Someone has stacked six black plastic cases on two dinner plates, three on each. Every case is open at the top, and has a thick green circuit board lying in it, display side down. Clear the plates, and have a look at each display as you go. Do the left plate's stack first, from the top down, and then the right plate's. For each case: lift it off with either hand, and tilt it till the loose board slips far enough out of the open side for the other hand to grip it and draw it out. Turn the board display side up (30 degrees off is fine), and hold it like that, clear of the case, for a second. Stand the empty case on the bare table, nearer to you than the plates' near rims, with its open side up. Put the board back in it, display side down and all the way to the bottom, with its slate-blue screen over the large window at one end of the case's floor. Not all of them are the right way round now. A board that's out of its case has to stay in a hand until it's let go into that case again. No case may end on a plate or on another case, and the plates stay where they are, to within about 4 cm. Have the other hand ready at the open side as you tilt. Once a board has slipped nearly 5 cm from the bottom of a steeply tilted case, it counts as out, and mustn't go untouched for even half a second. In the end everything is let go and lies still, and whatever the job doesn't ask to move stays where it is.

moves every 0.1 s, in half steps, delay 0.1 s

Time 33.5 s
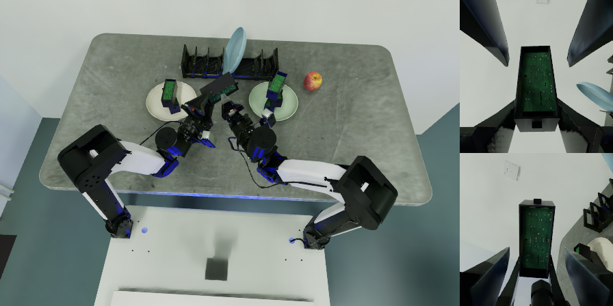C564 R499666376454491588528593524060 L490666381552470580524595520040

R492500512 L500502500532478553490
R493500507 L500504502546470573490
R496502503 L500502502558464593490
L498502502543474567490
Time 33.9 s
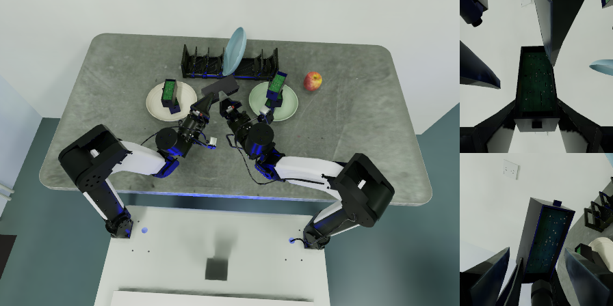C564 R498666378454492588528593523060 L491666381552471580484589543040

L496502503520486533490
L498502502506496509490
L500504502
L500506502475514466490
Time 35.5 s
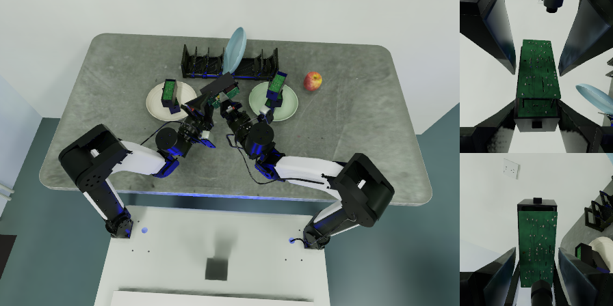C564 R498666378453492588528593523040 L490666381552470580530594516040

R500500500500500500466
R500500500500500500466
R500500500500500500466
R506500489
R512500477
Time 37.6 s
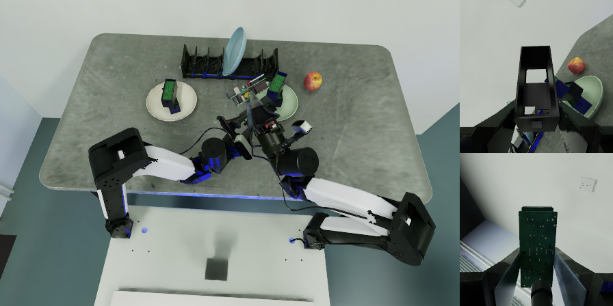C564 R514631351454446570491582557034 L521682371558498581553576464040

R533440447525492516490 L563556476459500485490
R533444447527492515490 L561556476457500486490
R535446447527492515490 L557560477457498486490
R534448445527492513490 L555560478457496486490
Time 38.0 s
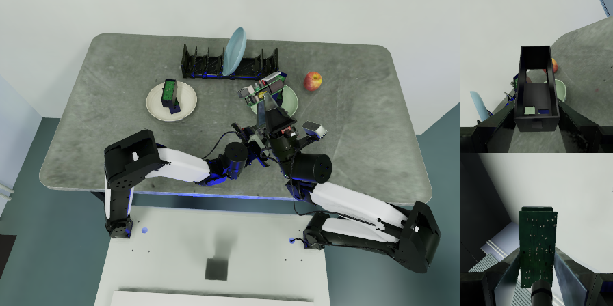C564 R520620343458432559480571568034 L533691367559513580561559446040

R538450442525494514490 L555562478457492486490
R538454442525494514490 L553562478457490486490
R538458442527494513490 L545564479457488486490
R538460442527496511490 L541564480457486488490
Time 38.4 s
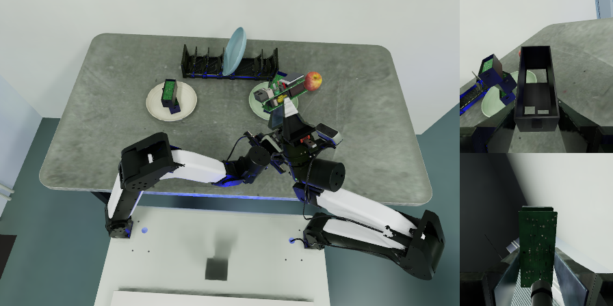C564 R527611334464419547471557577034 L543700364557527577569536437040

R540464440527496511490 L537566483459484487490
R540466440527496511490 L533568482459482489490
R538472440524496510490 L526570485461478489490
R534476445522498508490 L520564486466478490490
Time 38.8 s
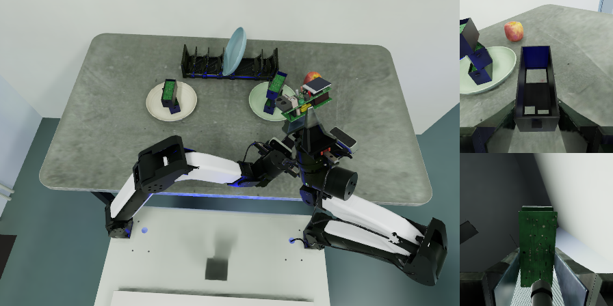C564 R535604323471410532465541584034 L551710361552541574578512438040

R523484459517498505490 L511550492477484494490
R507494480508498500490 L505546493487490498490
R497500493 L503544495494496501490
R495502497 L503542495496498503490
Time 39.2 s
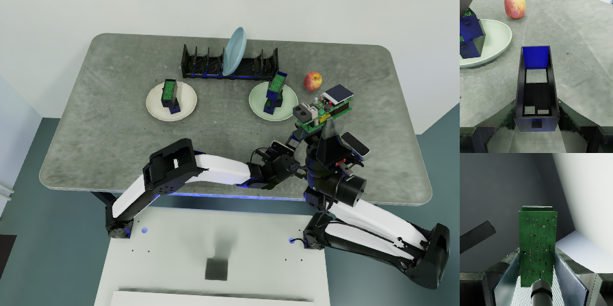C564 R540601317476406524462532587034 L553719360548549573584500445040

R496502499 L505532495
R496502499 L505524495
R496502499 L503522495
R494502499 L504524497500500502490
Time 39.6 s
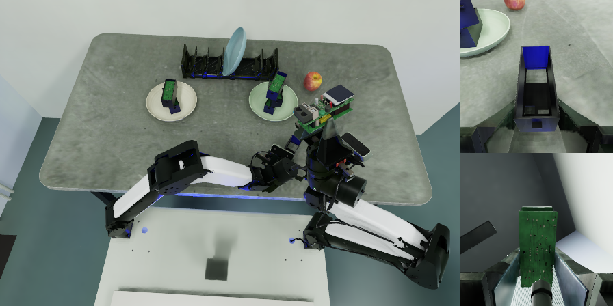C564 R540601317476406523462531587034 L553723359547550573584499446040

R494502501 L502520498
L500520498
L500518498
L499520496
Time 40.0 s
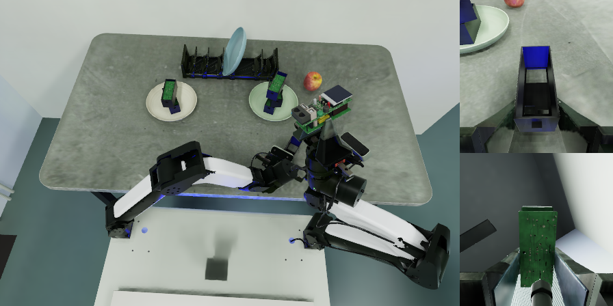C564 R539601317475406523462532587034 L554725359547550573584499446040

L497522496
L497518496
L497516496
L497514496
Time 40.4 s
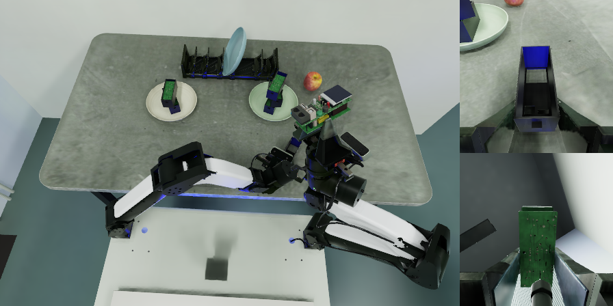C564 R539601317474406523462532587034 L554726359547549573584499446040

L497512496
L497512496
L497512496
L498510498
L498506500
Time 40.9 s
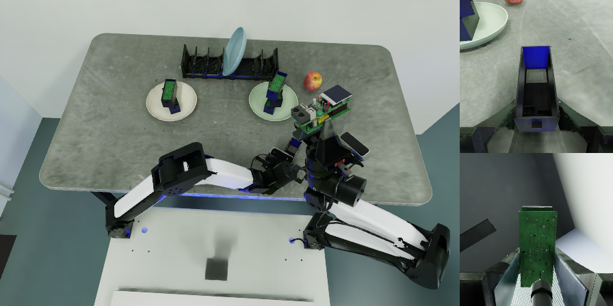C564 R539601317474406523462532587034 L554727359547550573584499446040

L498504500
hold
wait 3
R505524515492506487490 L500500500500500500525
R510548533483512477490 L500500500500500500525
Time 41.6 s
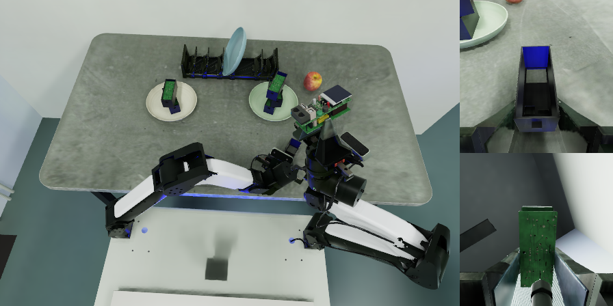C564 R539602317473407524464533587034 L554728359547550573584500446041

R508562545478514470490 L500500500500500500521
R503566546476510468490
R503568546473510466490 L494474491
R504566544472510469490 L488448482
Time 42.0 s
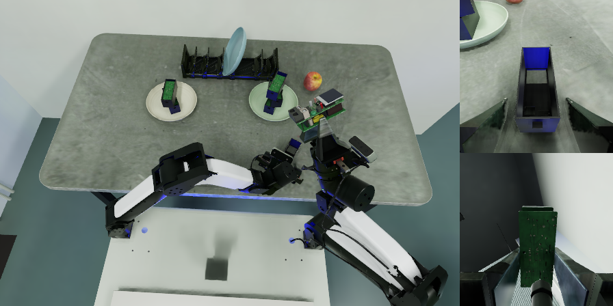C564 R542613325460417539482549585034 L553728359546550573584501446064

R506566542472510469490 L485426483498496498500
R507564539472508471490 L480424490498490498500
R509564537472508471490 L458442506498486500500
R509562535474510470490 L444452517498484500500
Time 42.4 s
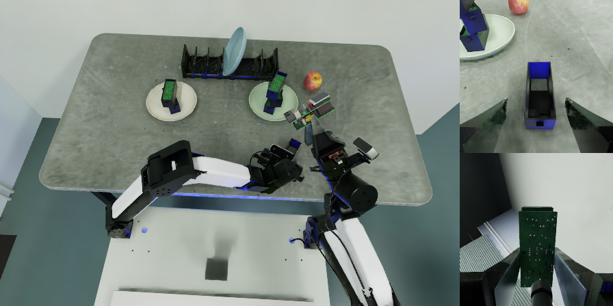C564 R544626333448436557502566575034 L550716356544550574586501448064

R508560533474510470490 L435464524498486498500
R510558533474510472490 L432472527498486498500
R509554529474510472490 L430476527498488498500
R509550527478512470490 L432478527498490498500
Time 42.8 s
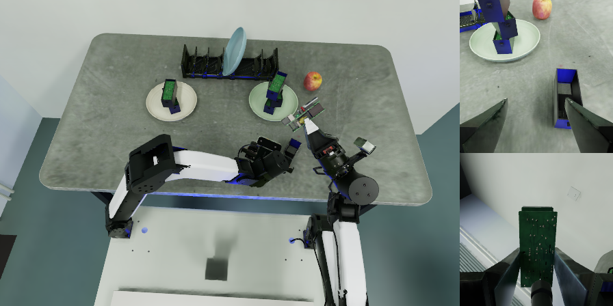C564 R546640341442461571519579559034 L538710360538551577590501456064

R509550527478512468490 L430480527498492498500
R511552528476512468490 L432482527498492498500
R513552528476512468490 L436482526499494496500
R513552526476512468490 L436484526499494496500
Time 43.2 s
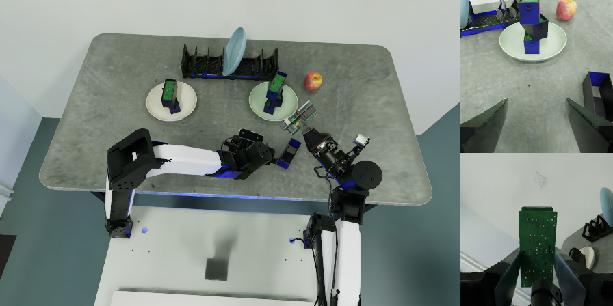C564 R547651346441487580537584541034 L524707366532552579592501462064

R511550526476510468490 L436484526499496496500
R513550528476512468490 L436484526500496498500
R515548528474512468490 L436486526500496498500
R515548528474512470490 L435488524500496498500
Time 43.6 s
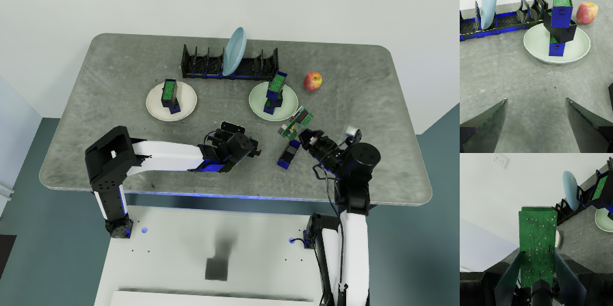C564 R548664351444516581553583520034 L510705371529552580594500466064

R515546526474510470490 L436488526499496496500
R515544524472508473490 L436488526499496496500
R515542524472508473490 L436490526500496498500
R515542524473506475490 L436490526502496498500
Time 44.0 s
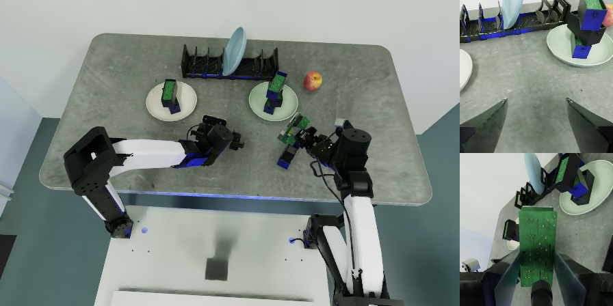C564 R550676354452543576566575498034 L497704376525552581595500470064

R515542524471506475490 L438490526502496498500
R513540524471506477490 L438490528501496496500
R512538522470506479490 L438492528499498496500
R512540522468506482490 L436492528500498498500
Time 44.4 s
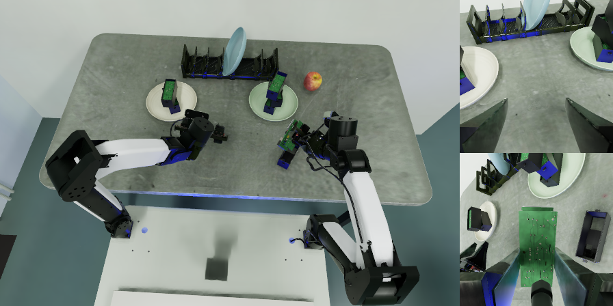C564 R551685357459565565574565482034 L485704381522552583597500474064

R512540522468506484490 L438492526502498498500
R510542521466506484490 L438494526502496498500
R509540517465504486490 L438494528502496498500
R509540515465504488490 L438494530502496498500
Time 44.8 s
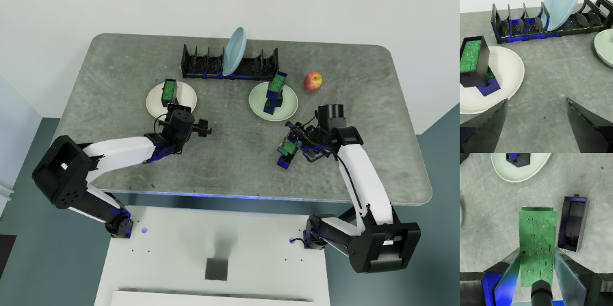C564 R552697359468585543579548463034 L470704387518552583598500479064

R508540513466506490490 L440494529504496497500
R506540511466506490490 L440496529504496497500
R506522511482504493490 L467494518
R506514509489502494490 L473494517502500498500
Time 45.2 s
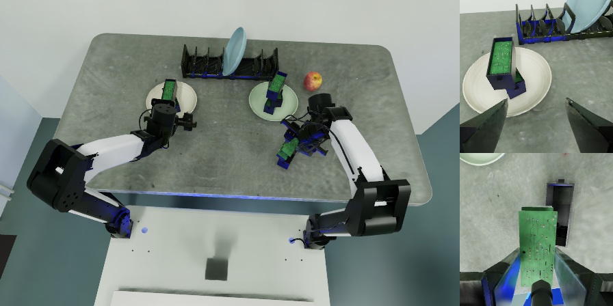C564 R553705359472594521581534452034 L457705393513552584599500485064

R506512511489502496490 L469496520502498498500
R506516511487504496490 L463498521
R506508509493504495490 L482496514504500497500
R504504509497502496490 L490498512504498497500
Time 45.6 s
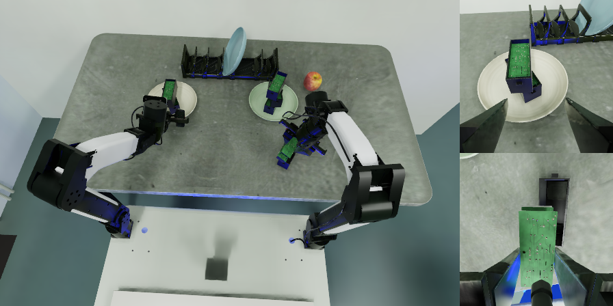C564 R553708359473596512580529448034 L450705396510552585599500488064

R504504509497502496490 L490498512
R504504509 L486498513502496498500
R504502509497502496490 L490498512
R504502509 L492498512504498497500
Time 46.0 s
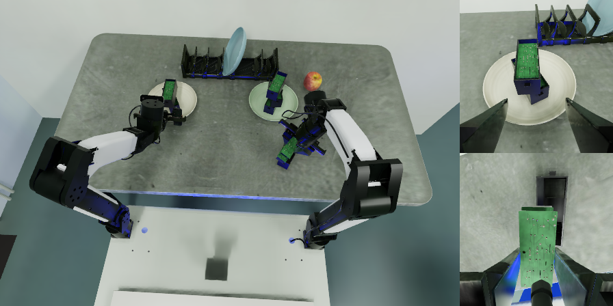C564 R553709359474596509580527447034 L447707398508552585600500490064

R504504509497502496490 L494494513506498497500
R504504509 L494492513504498497500
R504504509 L494496511502498498500
R504500509 L498492509
